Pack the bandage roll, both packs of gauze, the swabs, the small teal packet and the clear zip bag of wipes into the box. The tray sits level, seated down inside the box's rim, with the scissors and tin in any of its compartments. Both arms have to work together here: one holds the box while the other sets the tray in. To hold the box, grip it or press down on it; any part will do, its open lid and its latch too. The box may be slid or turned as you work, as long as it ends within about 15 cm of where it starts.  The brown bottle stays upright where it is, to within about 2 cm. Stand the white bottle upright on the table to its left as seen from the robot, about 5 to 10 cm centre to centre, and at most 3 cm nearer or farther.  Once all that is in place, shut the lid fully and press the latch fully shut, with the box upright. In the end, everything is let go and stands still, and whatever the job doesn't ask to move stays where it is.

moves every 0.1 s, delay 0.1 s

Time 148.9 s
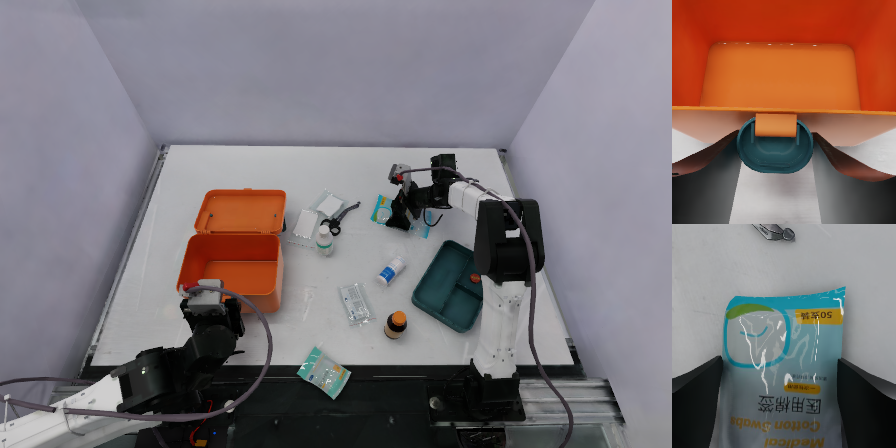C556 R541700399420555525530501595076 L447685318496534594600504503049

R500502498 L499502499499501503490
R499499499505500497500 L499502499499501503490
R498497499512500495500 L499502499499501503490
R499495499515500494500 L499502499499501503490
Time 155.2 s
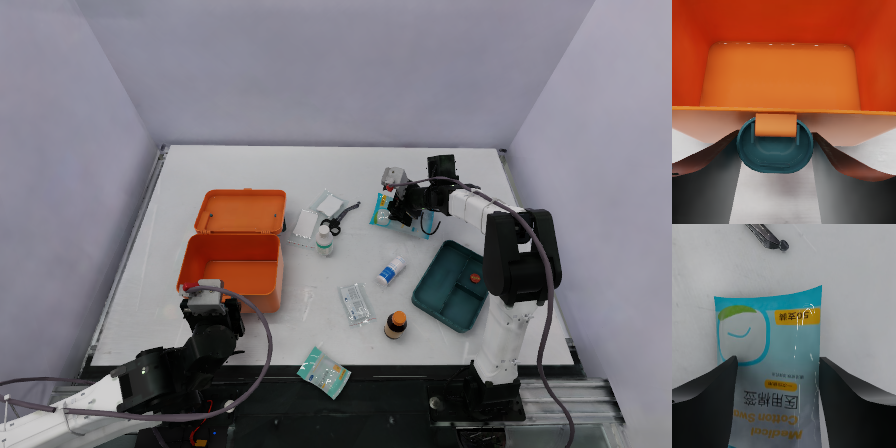C556 R540692396429560536529478593054 L447685318496534594600504503049

R491472494486499514505 L499502499499501503490
R492473495491499512500 L499502499499501503490
R500500500500500500505 L499502499499501503490
R500500500500500500500 L499502499499501503490
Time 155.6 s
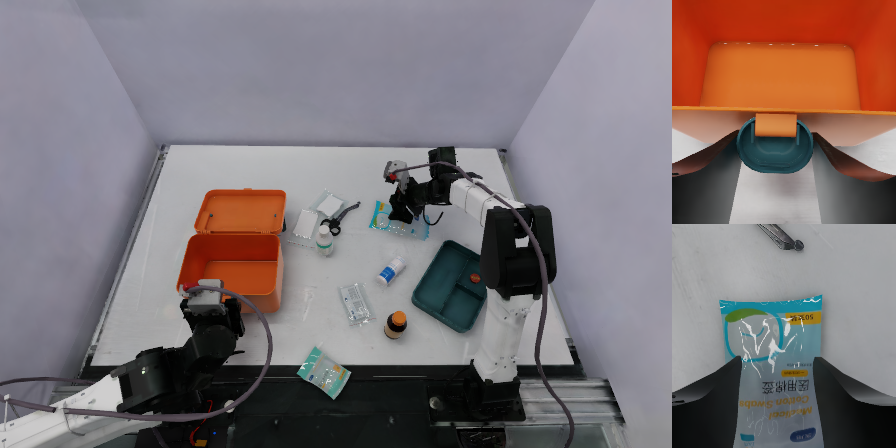C556 R540692394427562528530493595048 L447685318496534594600504503049

R500498502501500500505 L499502499499501503490
R498491504502499502505 L499502499499501503490
R496484505504499503500 L499502499499501503490
R495481506505499504505 L499502499499501503490
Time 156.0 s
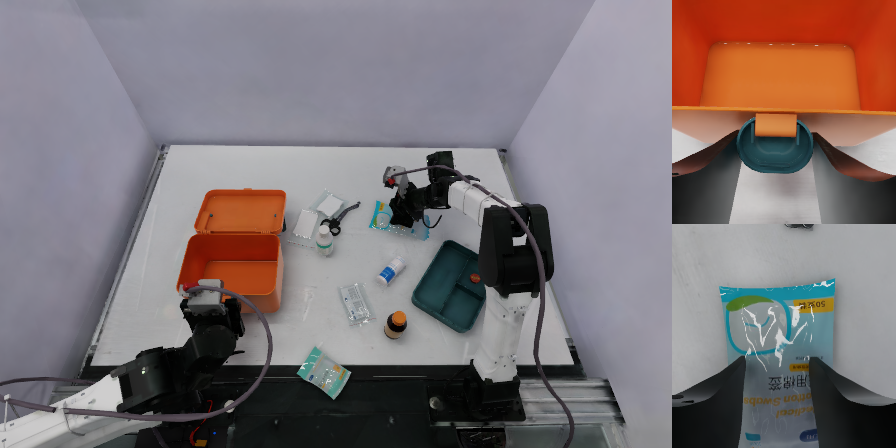C556 R541696393429565527531495595042 L447685318496534594600504503049

R495481506505499504500 L499502499499501503490
R495480506505499504505 L499502499499501503490
R495481506505499504505 L499502499499501503490
R494481506505499504500 L499502499499501503490
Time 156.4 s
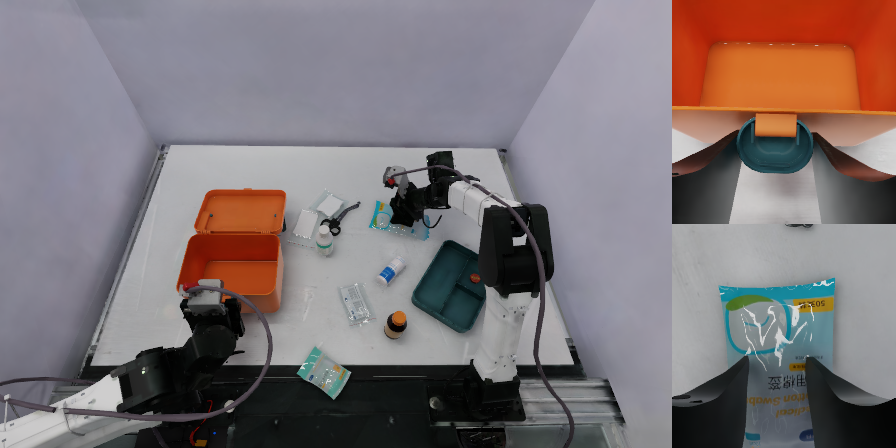C556 R541696393429565527531495595036 L447685318496534594600504503049

R495481505505498504505 L499502499499501503490
R496483505504499503500 L499502499499501503490
R497485504503499502505 L499502499499501503490
R498488504503500501505 L499502499499501503490
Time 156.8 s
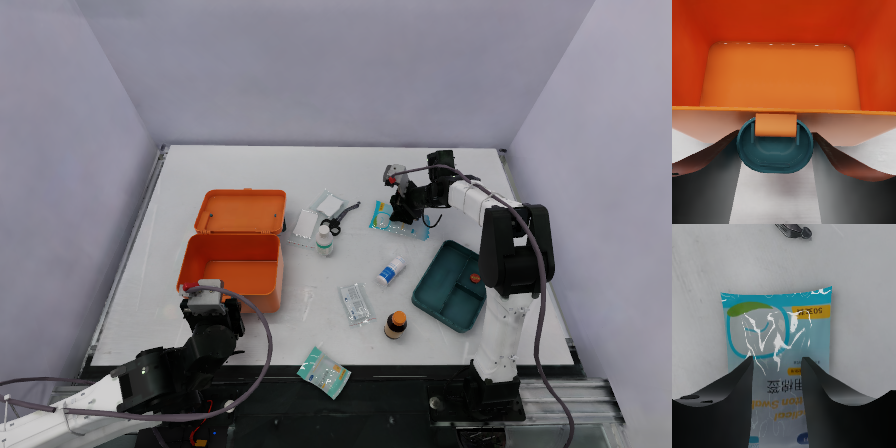C556 R540694394427563527530494595030 L447685318496534594600504503049

R499492504 L499502499499501503490
R500496503501500500505 L499502499499501503490
R500499502 L499502499499501503490
R500500501499500500505 L499502499499501503490
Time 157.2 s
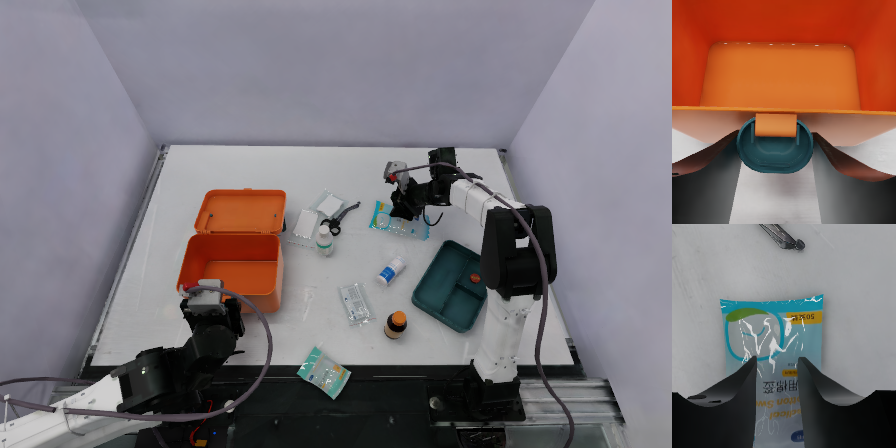C556 R540691395426561529530491595024 L447685318496534594600504503049

R501503499499500500505 L499502499499501503490
R501504498 L499502499499501503490
R501505497498500500505 L499502499499501503490
R501505497 L499502499499501503490
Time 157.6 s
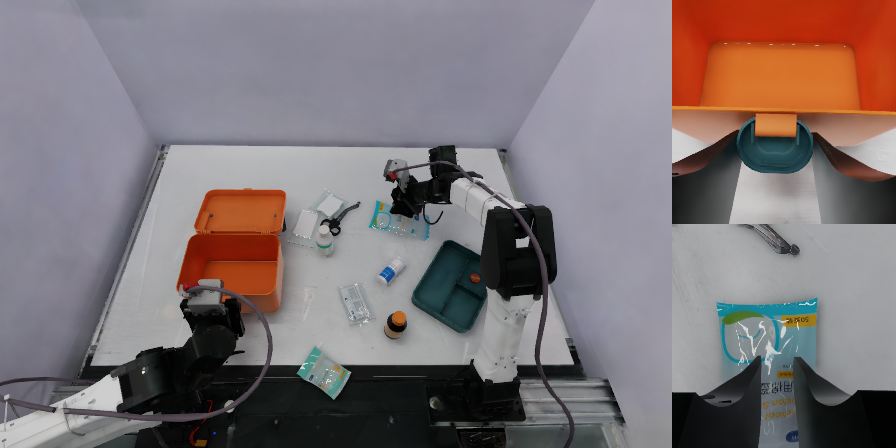C556 R540691395426561529530490595019 L447685318496534594600504503049

R501505497498500500505 L499502499
R501505497498500500505 L499502499499501503490
R501505497 L499502499499501503490
R501505497498501500505 L499502499499501503490
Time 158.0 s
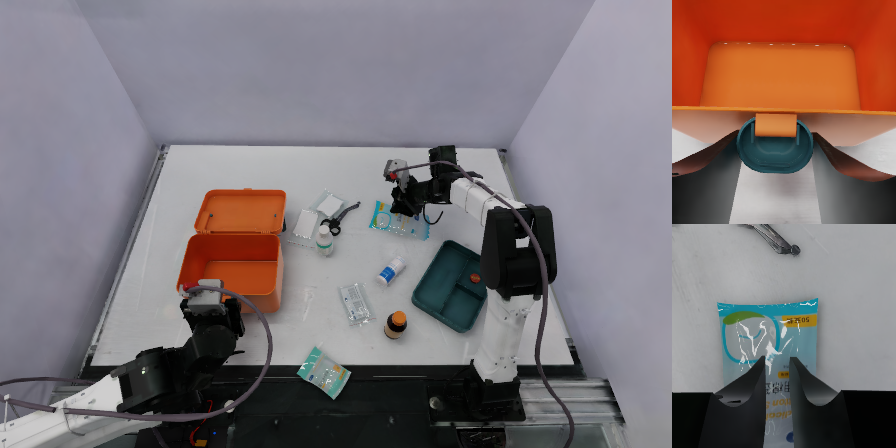C556 R540691395426561529530491595012 L447685318496534594600504503049

R501505498 L499502499499501503490
R501504498499501500505 L499502499499501503490
R501505498498501500505 L499502499499501503490
R501504498 L499502499499501503490
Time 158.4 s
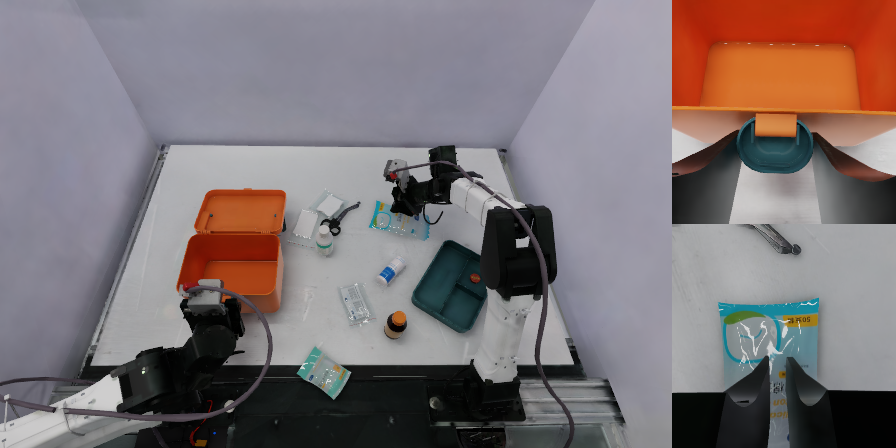C556 R540691395426561529530491595007 L447685318496534594600504503049

R501504498499500499505 L499502499499501503490
R501504498 L499502499499501503490
R501504498499500499505 L499502499
R501504498499500499505 L499502499
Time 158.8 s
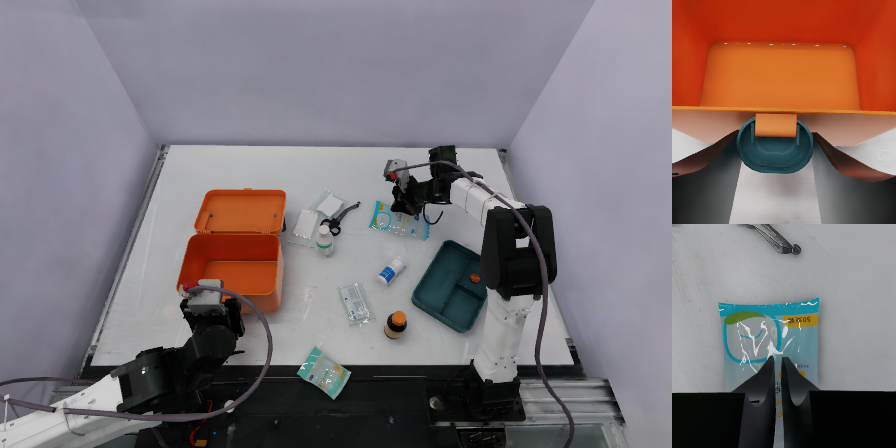C556 R540691395426561529530491595001 L447685318496534594600504503049

R501504499 L499502499499501503490
R501503499 L499502499499501503490
R501503500 L499502499499501503490
R501502500 L499502499499501503490
R501502500 L499502499499501503490
R501502501 L499502499499501503490
R501502501 L499502499499501503490
R501502501 L499502499499501503490
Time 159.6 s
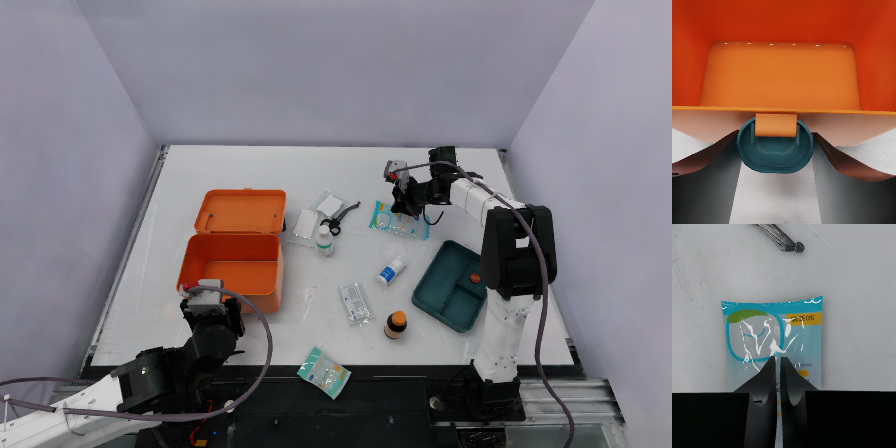C556 R540691394426561528530492595000 L447685318496534594600504503049

L499502499499501503490
R501505503495498503540 L499502499
R501508505492497505540 L499502499499501503490
R500507506491496507540 L499502499499501503490
R499500506492495509540 L499502499499501503490
R496493504493494510540 L499502499499501503490
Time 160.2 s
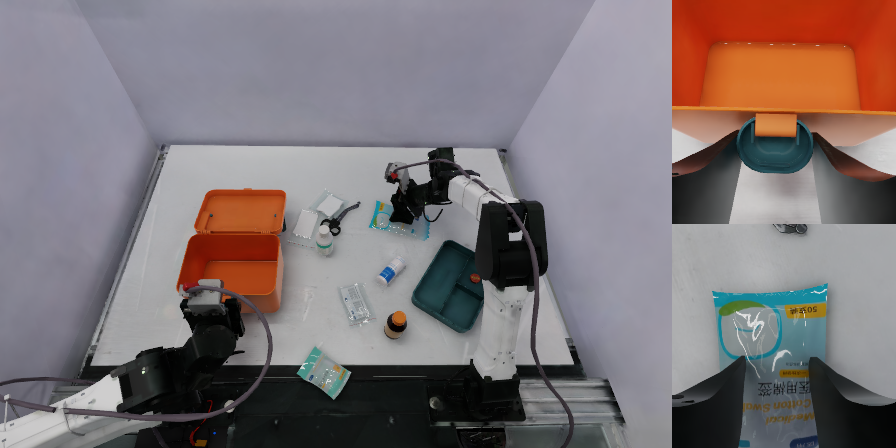C556 R541697396426563522530502595050 L447685318496534594600504503049

R494491505493493511528 L499502499499501503490
R494493504492493511508 L499502499499501503490
R494494500493493510500 L499502499499501503490
R494492497495495508500 L499502499499501503490
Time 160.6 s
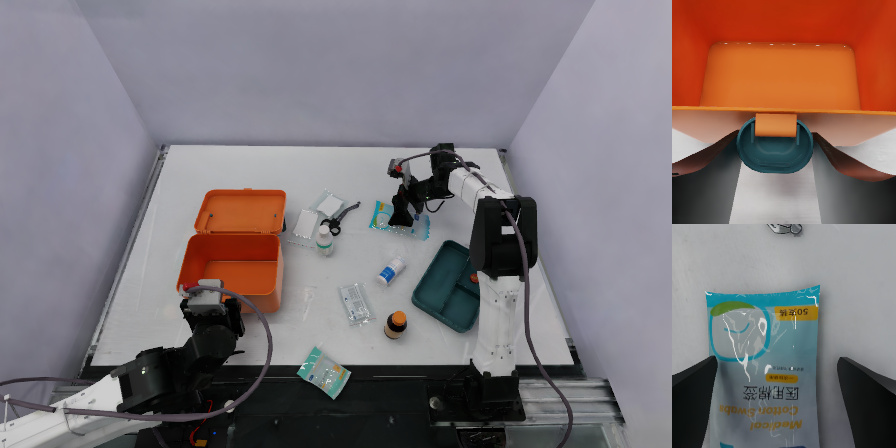C556 R542698399421560515526511596085 L447685318496534594600504503049

R494489495498496507500 L499502499499501503490
R494485498500497506500 L499502499499501503490
R494485501502498505500 L499502499499501503490
R495486503502498504500 L499502499499501503490
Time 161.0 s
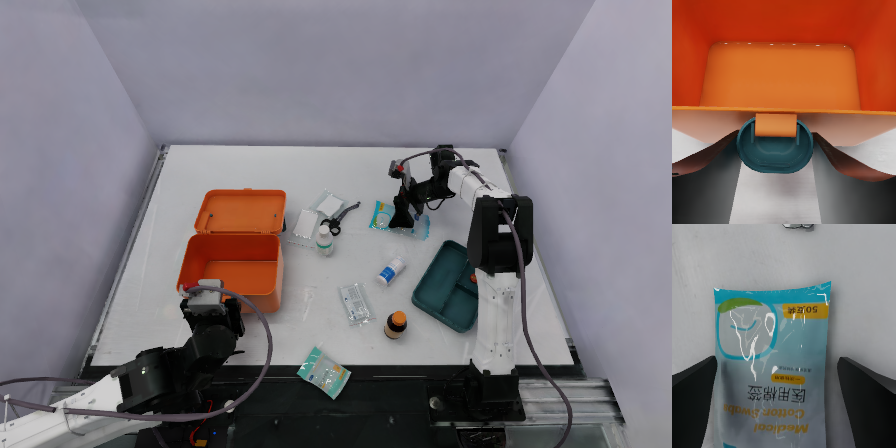C556 R542699397419558510523517596085 L447685318496534594600504503049

R496488504502498504500 L499502499499501503490
R497490503502499503500 L499502499
R498495501 L499502499499501503490
R500502498 L499502499499501503490
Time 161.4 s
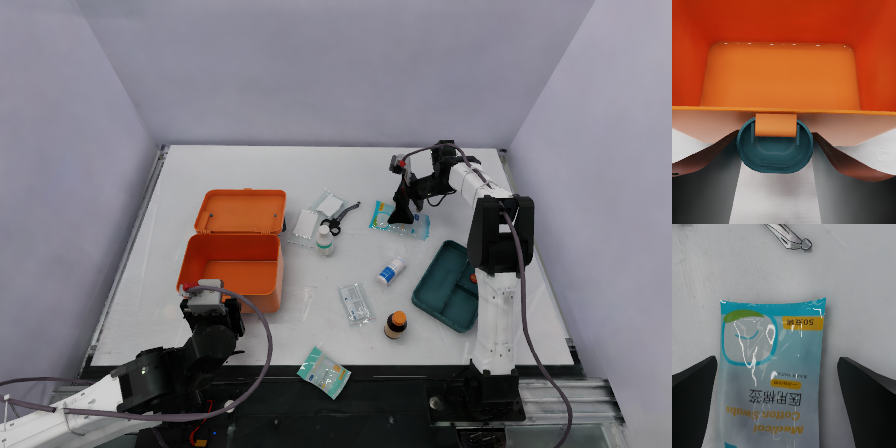C556 R541695398417555510521515597085 L447685318496534594600504503049

R501503499 L499502499499501503490
R501503499 L499502499499501503490
R501503499 L499502499499501503490
R500503499 L499502499499501503490
R500503499 L499502499499501503490
R500503499 L499502499499501503490
R500502499 L499502499499501503490
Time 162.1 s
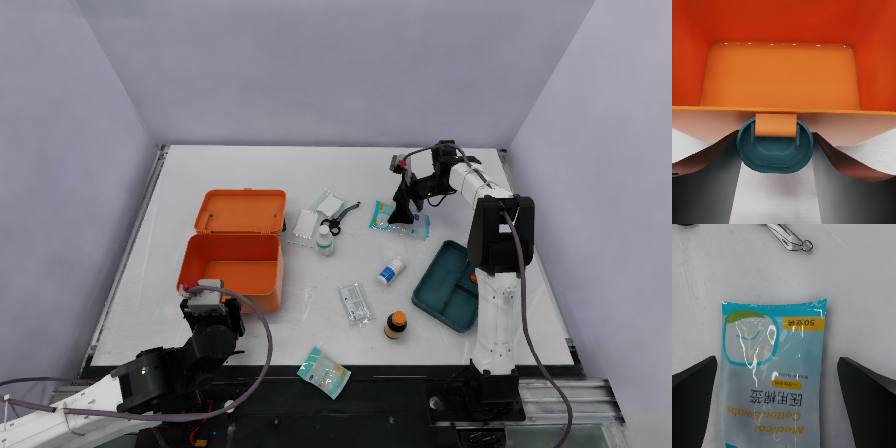C556 R541696398417555509521516596085 L447685318496534594600504503049

L499502499499501503490
L499502499499501503490
L499502499499501503490
L499502499499501503490
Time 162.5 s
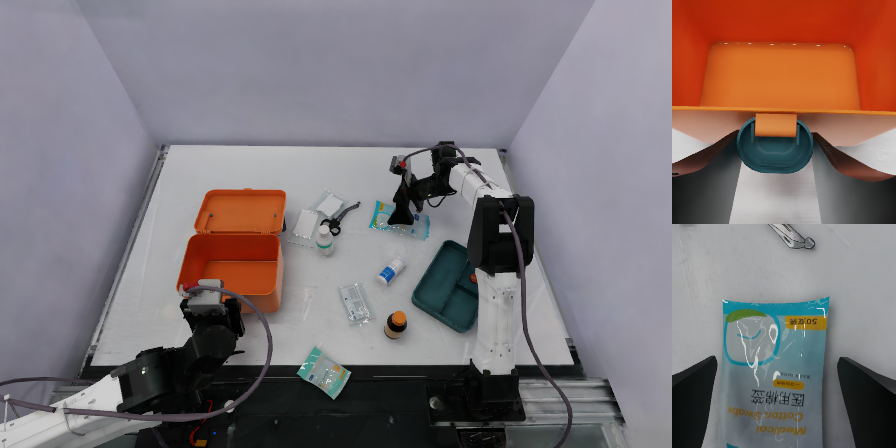C556 R541696398417555509521516596085 L447685318496534594600504503049

L499502499499501503490
L499502499499501503490
R500504500 L499502499499501503490
R501507500498501500500 L499502499499501503490
R501511500497502500500 L499502499499501503490
R501513500496503500500 L499502499499501503490
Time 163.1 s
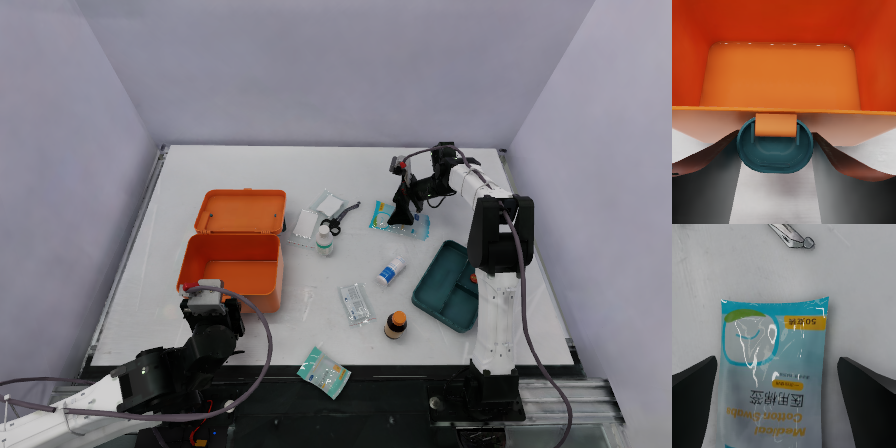C556 R541696398417555510521516596085 L447685318496534594600504503049

R501513500496502500500 L499502499499501503490
R501511499497502500500 L499502499499501503490
R500508496 L499502499499501503490
R498505493 L499502499499501503490
